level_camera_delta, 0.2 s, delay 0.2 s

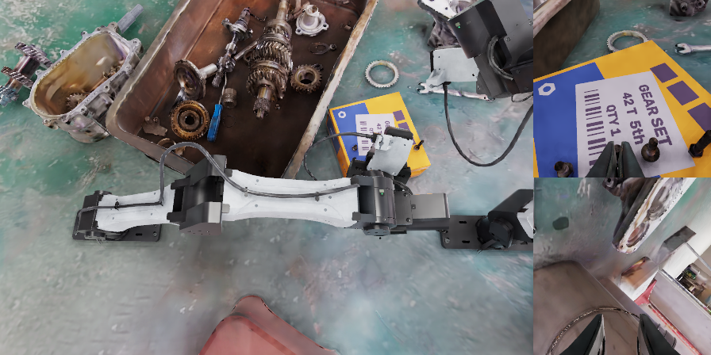R 367 487 386, 46 57 68, -22 -67 71, 22. L 171 606 257, 17 44 88, 98 4 -21, 5. Camera 705, -7 95 31, 100 8 0

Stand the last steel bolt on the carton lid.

R500500500500500500499 L496505500499500498495
